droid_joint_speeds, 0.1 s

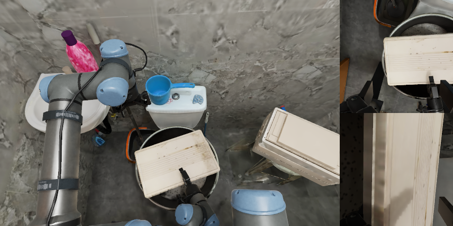R joints -1 -115 -135 -160 -43 131, 335 41 589, 74 42 -52, 46 25 85, 87. L joints -80 -95 -74 -109 91 -11, 496 257 993, -14 -1 -99, 34 -94 -4, 88. Camera 146 58 1649, 48 7 -87, 7 -100 -4

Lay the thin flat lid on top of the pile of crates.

[0.32, -0.01, -0.31, 0.79, 0.58, -0.21, 0.00, 0.00, 0.00, 0.00, 0.00, 0.00, 0.00, 0.00]
